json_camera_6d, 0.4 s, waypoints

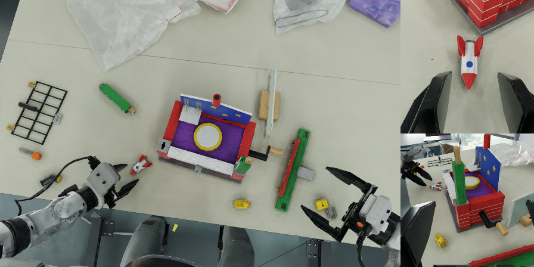R 217 103 639, -80 -53 27, 59 -78 21, 82. L -164 94 804, 63 -36 69, 65 73 -21, 40. Camera 837, 0 -24 -97
{"right": {"position": [0.217, 0.103, 0.639], "rotation": [-0.100, -0.323, -0.941, 0.589, -0.781, 0.205], "gripper": 0.082}, "left": {"position": [-0.164, 0.094, 0.804], "rotation": [0.428, -0.579, -0.694, 0.651, 0.730, -0.208], "gripper": 0.040}}

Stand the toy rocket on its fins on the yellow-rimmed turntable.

{"right": {"position": [0.218, 0.103, 0.639], "rotation": [-0.098, -0.324, -0.941, 0.589, -0.781, 0.208], "gripper": 0.082}, "left": {"position": [-0.151, 0.085, 0.830], "rotation": [0.453, -0.566, -0.689, 0.644, 0.742, -0.186], "gripper": 0.040}}
